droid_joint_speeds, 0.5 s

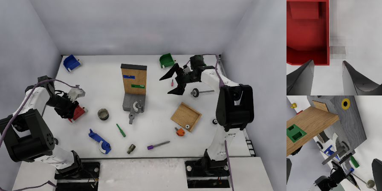R joints 5 111 79 -31 -46 50, 402 -132 130, 27 74 -62, -43 -48 -76, 92. L joints 19 91 62 -56 19 66, 265 376 73, 19 -28 -94, -74 -67 5, 33. Camera -109 9 852, 53 -2 -85, -2 -100 1

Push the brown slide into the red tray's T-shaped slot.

[0.00, 0.00, 0.00, 0.00, 0.00, 0.00, 0.00, -0.10, 0.10, -0.14, 0.29, -0.05, -0.11, 0.64]
